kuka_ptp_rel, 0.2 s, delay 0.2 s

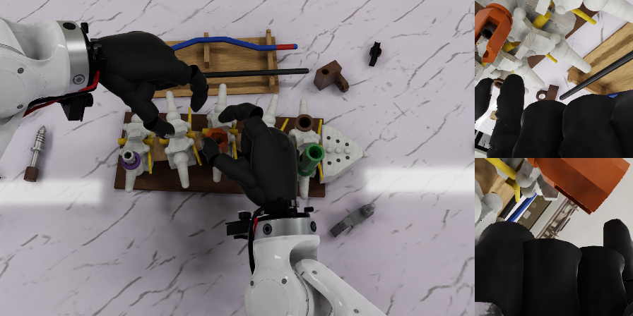R joints -96 -77 43 -90 -25 9 -47, 404 36 137, 51 86 0, -86 51 9, 27, tips -17 -123 208, -8 -156 201, -24 -125 103, -9 -127 94, 10 -120 89. L joints 68 -57 -64 -92 31 -31 -48, 422 90 149, -54 -43 -72, 78 -57 -26, 41, tips -14 133 200, -5 178 193, -15 136 94, 0 136 82, 16 127 79. Camera 151 -2 700, 35 2 -93, 0 -100 -2

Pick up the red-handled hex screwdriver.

R: PTP_REL {A1 1.20, A2 4.45, A3 -0.43, A4 -5.00, A5 -2.29, A6 1.21, A7 3.67}
R: GRIP(31.3)
L: PTP_REL {A1 7.92, A2 7.56, A3 -3.92, A4 -7.72, A5 5.23, A6 0.99, A7 4.55}
L: GRIP(35.0)
L: SET_thumb({thumb_x 1.8, thumb_y 1.9, thumb_z -0.7})
L: SET_index({index_x 1.2, index_y -2.0, index_z -0.9})
